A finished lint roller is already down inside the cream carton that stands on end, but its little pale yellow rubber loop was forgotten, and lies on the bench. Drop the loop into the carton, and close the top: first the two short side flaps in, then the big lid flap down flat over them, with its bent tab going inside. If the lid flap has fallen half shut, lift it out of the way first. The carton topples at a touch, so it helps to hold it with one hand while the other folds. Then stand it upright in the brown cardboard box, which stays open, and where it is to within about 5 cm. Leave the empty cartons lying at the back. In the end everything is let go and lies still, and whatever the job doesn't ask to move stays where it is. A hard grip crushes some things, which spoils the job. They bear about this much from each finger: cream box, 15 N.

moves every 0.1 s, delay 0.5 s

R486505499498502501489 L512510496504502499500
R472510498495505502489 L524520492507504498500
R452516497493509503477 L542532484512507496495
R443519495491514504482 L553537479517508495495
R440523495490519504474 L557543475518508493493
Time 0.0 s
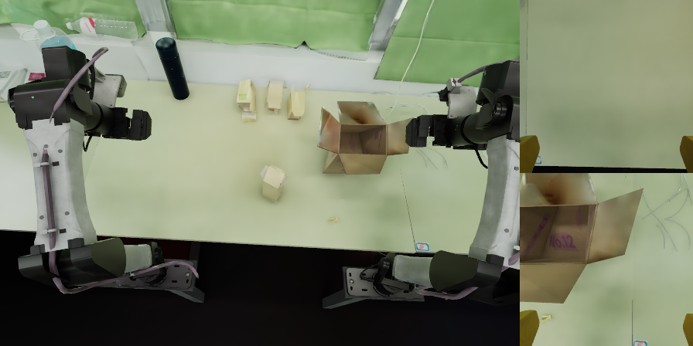C563 R599644349502587549600499497094 L421645355500589545600503496094

R441524497489523504482 L555546475516506493495
R441524497489525504476 L552548477515504493495
R440522498491525504485 L549549479515503493500
R438517500493525504481 L545549481515501494500
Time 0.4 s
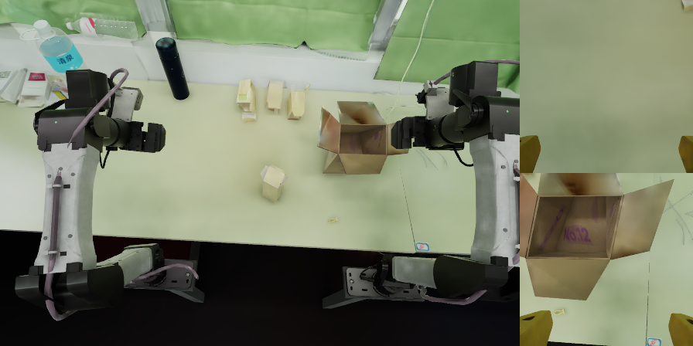C563 R586648349499590544600501500072 L431654353506584554599501488091

R436512502495524505488 L543549483516499494500
R434511503496523506485 L541548485517498495495
R432512502495522506491 L538549485518497495495
R430512500493522507489 L536549487518497496500
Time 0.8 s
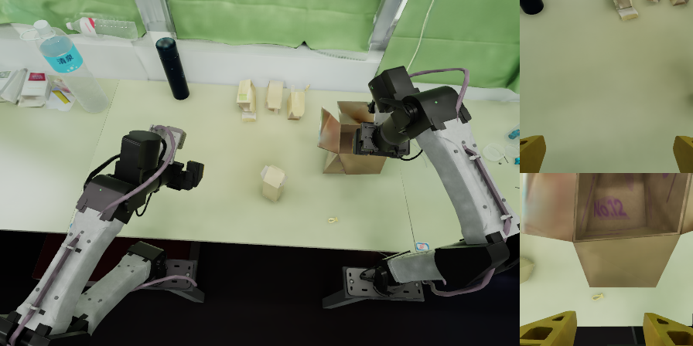C563 R563658347502596528599501489039 L454669344524569568595497469085

R427514498492521508493 L535552487518497499500
R433513498493519508495 L527551489516497502500
R440511497493517508500 L521549489514497506500
R454505497496514508495 L510538493512497508500
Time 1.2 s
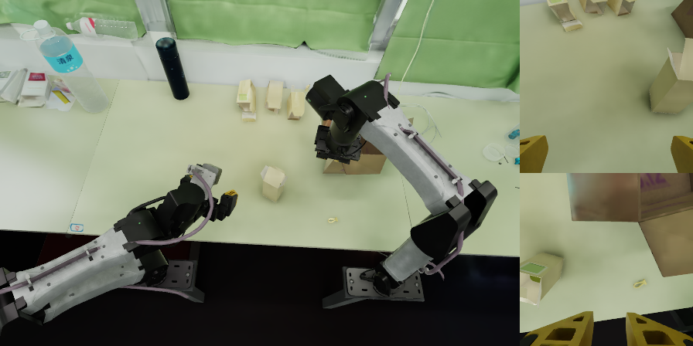C563 R541666347504599517596500473018 L476684336542551575589494454081

R464501498498511508500 L506527496510498508500
R477496498500508506500 L501512501507497505500
R485494500501506505500 L500503502505497504500
R490494501501504504500 L500497503503497501500
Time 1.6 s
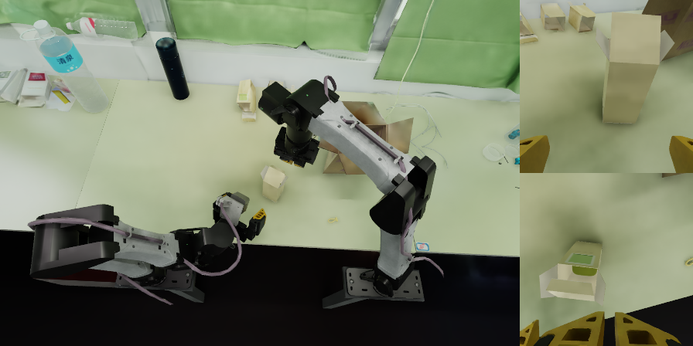C563 R520674347503600506591500459005 L495699330552530580585491448080

R491495501501503503500 L501495502503498500500
R492495501501502503500 L501496502
R492495501501502503500 L501496502
R494496500 L501498501
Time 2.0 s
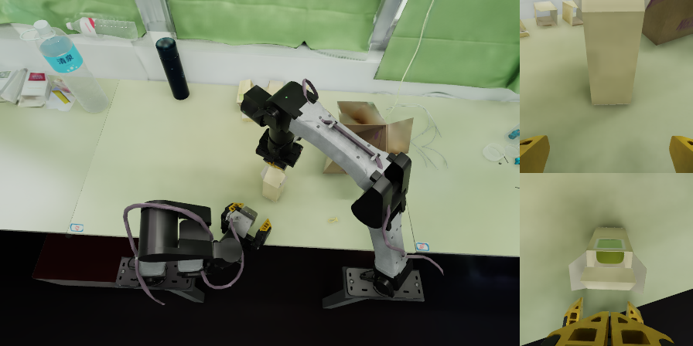C563 R511676347500600503587502451000 L498709327551527582585500447080

R496497500
R498499500
hold
hold
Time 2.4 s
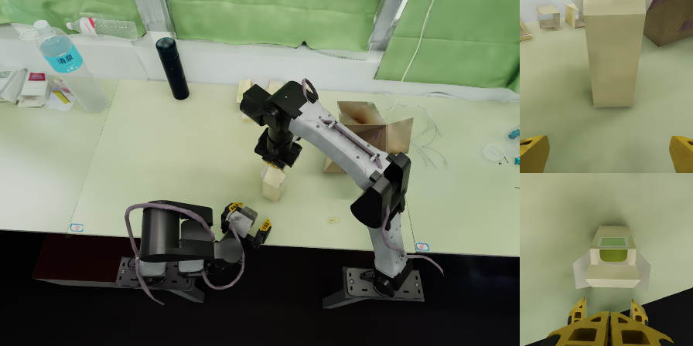C563 R510676347498600503586503449000 L498708328550526583586501448080

hold
L508506511500500500495
L516512521500500500495
L521518528499500501495
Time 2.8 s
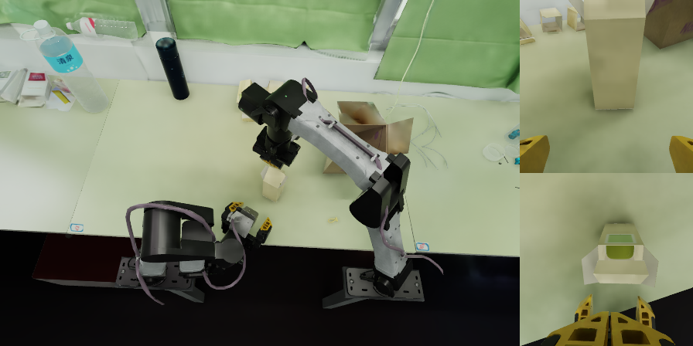C563 R509675347496600504585505448000 L498708328549525584586502449080

L522518529499502502500
L522513528499503501495
L520510527499504501500
L517507522498505501495
L513506517498505502500
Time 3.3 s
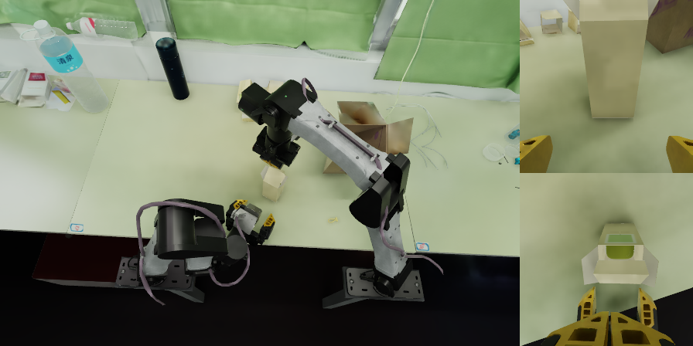C563 R509675347496600504585505448000 L501709332547523585587501451075

L509505509498504502500
L506505504498504502500
L502505502498503502495
L501505502498502501495
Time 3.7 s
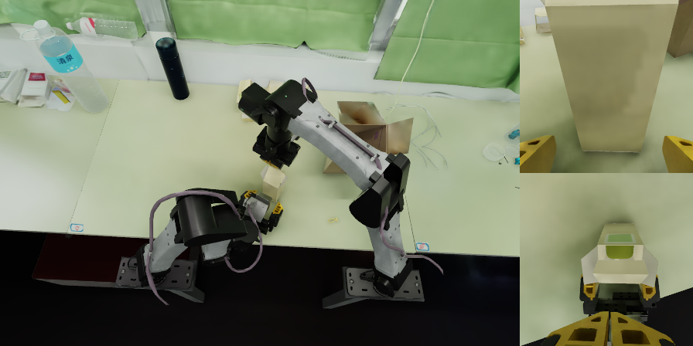C563 R509675347496600503585505448000 L507713342546523586588501453070

L501504502499502501495
L501504502499502501495
L500503501499502501495
L500502501499501500495
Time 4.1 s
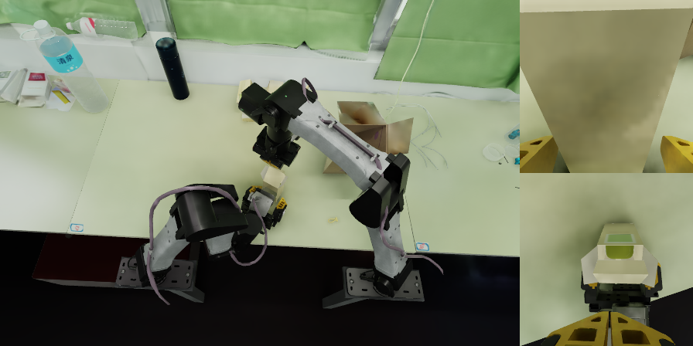C563 R509675347496600503585505448000 L510713345547524585587502451067

L500501500499501500495
L500501500500500500495
L500500500500500500495
L499500500500500500495
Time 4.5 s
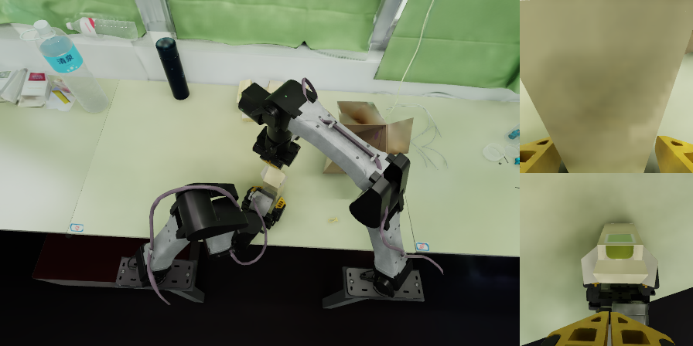C563 R509675347496600503585505448000 L510714345548524584587502450060

hold
hold
hold
R507508510499498498500
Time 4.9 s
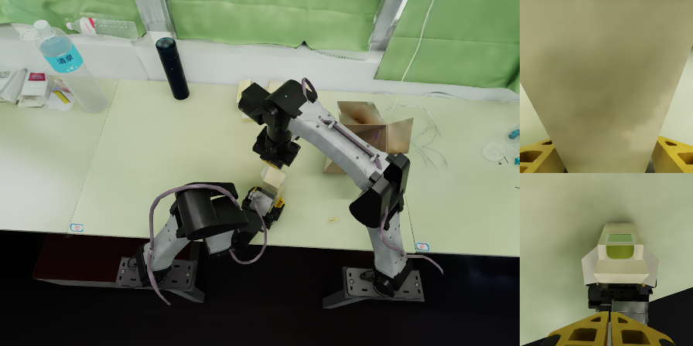C563 R509675347496600503585505448000 L510715345549525584586502449053

R515516519498497497500
R519521523497497496500
R522523524497498496500
R516525517498498497500
R511528508498498497500
